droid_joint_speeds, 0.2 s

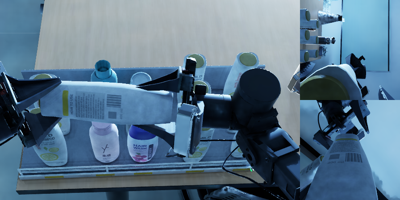R joints 21 87 65 24 -63 -51, 327 -10 329, 9 100 -1, 64 -5 77, 59. L joints -6 72 53 20 56 -88, 335 127 339, 48 -88 2, -3 1 100, 84. Camera 5 1 872, 52 -4 -85, -1 -100 4

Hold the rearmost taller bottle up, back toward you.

[0.00, -0.01, -0.01, -0.01, 0.01, -1.78, 0.79, 0.00, 0.04, 0.11, -0.09, 0.07, 0.01, 0.00]
